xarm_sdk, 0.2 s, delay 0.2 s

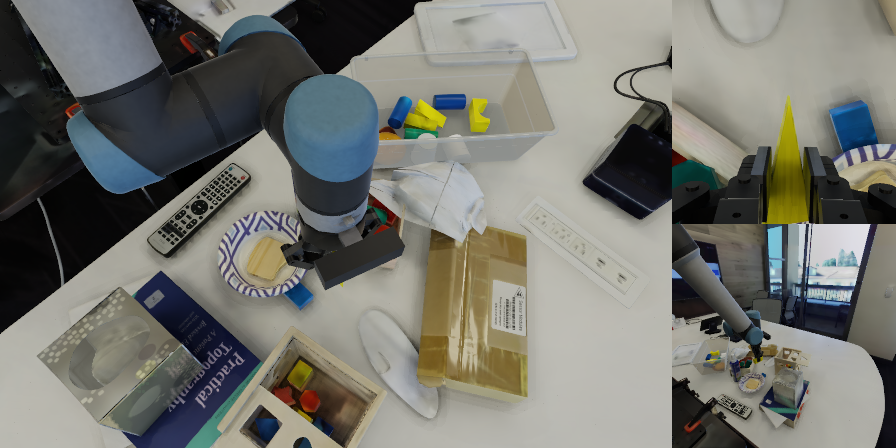R 563 -21 117, 0 0 -100, -38 -92 0, 17. Camera 716 -191 670, -30 34 -89, 74 67 1
arm.set_servo_cartesian([563.1, -20.8, 117.3, -179.9, 0.1, -22.5])
arm.set_gripper_position(170)

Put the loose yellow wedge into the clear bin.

arm.set_servo_cartesian([563.7, -20.9, 149.4, -179.9, 0.0, -22.6])
arm.set_gripper_position(0)
